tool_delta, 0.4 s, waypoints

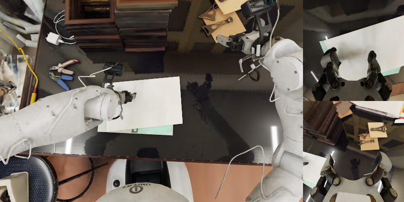R 265 545 334, -30 58 75, 93 2 36, 120. L -112 748 177, 17 92 36, 98 -11 -17, 85. Camera 775, 0 98 19, 100 0 0

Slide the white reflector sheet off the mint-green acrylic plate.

L490464501503501495499
